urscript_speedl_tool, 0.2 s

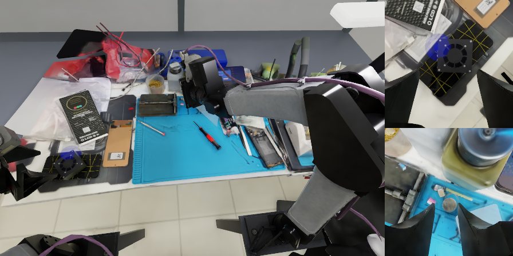R 19 499 397, -34 62 70, 90 0 44, 32. L -362 455 126, 53 61 59, 73 2 -68, 84. Camera 543, 5 88 47, 100 -6 0

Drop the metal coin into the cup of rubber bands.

speedl(in_tool([-0.001, 0.003, -0.002, 0.00, 0.00, 0.00]), a=5) # right
rq_move(157) # right
speedl(in_tool([0.000, 0.000, 0.000, 0.00, 0.00, 0.00]), a=5) # left
rq_move(8) # left
